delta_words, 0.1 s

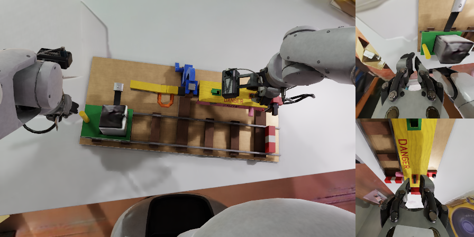R 318 735 255, 0 100 0, 6 0 100, 24. L -180 718 185, 1 100 7, 100 -1 -8, 0. Camera 868, 13 96 24, 99 -14 0

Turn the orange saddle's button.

R down 1 ccw 1 close 10 L right 0
